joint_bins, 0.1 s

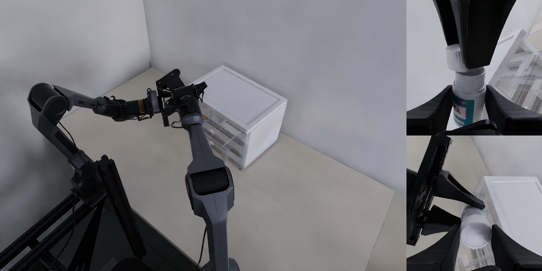R joints 46 107 -110 -8 47 -18, 338 122 330, 54 54 -65, 84 -39 38, 35. L joints -7 81 -30 43 -55 23, 361 156 291, 81 -59 1, -37 -52 -77, 36. Camera -213 -412 951, 54 44 -72, 63 -77 0

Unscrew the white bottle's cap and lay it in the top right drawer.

128 127 128 128 129 128 39 128 128 128 128 128 128 40
